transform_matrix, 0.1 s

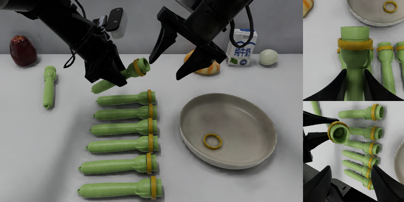R 387 -45 170, -5 58 -81, 0 -81 -58, 56. L 431 51 107, 4 -57 -82, -100 1 -5, 20. Camera 10 -10 429, 73 -1 -68, 0 -100 1
right matrix: 0.999 -0.004 -0.052 0.387 0.027 -0.813 0.582 -0.045 -0.045 -0.582 -0.812 0.170; gripper: 0.056
left matrix: -0.040 -0.999 0.036 0.431 -0.819 0.012 -0.574 0.051 0.573 -0.053 -0.818 0.107; gripper: 0.020

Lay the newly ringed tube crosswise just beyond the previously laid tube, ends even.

right matrix: 0.998 0.028 -0.049 0.371 0.046 -0.905 0.422 -0.075 -0.033 -0.424 -0.905 0.141; gripper: 0.057
left matrix: -0.020 -0.993 0.120 0.458 -0.918 -0.029 -0.395 0.051 0.396 -0.118 -0.911 0.096; gripper: 0.004
